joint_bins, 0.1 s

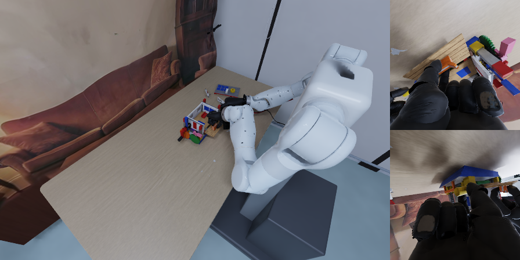R joints -87 -41 47 -77 -42 -18 -39, 424 -188 59, 12 88 -46, -97 -1 -26, 13, tips 13 -136 185, 8 -159 187, -6 -136 119, 4 -135 105, 26 -135 103. L joints 74 -82 -34 -98 99 25 -59, 394 -47 74, -9 -27 -96, 100 2 -10, 13, tips 22 140 187, 22 165 184, -2 143 106, 14 142 90, 40 133 86. Camera 75 610 843, 39 -54 -75, -81 -59 0

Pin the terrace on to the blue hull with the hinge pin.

128 128 128 127 128 129 128 0 128 128 128 128 128 128 128 128 128 128 128 128 128 128 128 128 128 128 128 128 128 128 0 128 128 128 128 128 128 128 128 128 128 128 128 128 128 128
